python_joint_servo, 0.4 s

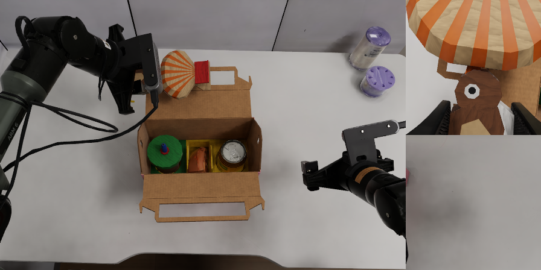R joints 12 58 -31 -4 33 6, 250 -255 190, 56 12 -82, 21 -98 0, 96. L joints -18 101 -94 -19 65 70, 392 118 267, 27 -39 -88, -96 -16 -22, 41. Camera 10 5 863, 40 -1 -91, 0 -100 1
right.servo_j([0.215, 1.005, -0.549, -0.075, 0.569, 0.097])
right.gripper.move(0.096)
left.servo_j([-0.315, 1.766, -1.634, -0.340, 1.135, 1.230])
left.gripper.move(0.041)

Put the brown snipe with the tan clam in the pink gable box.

left.servo_j([-0.441, 1.711, -1.571, -0.310, 1.134, 1.153])
left.gripper.move(0.030)
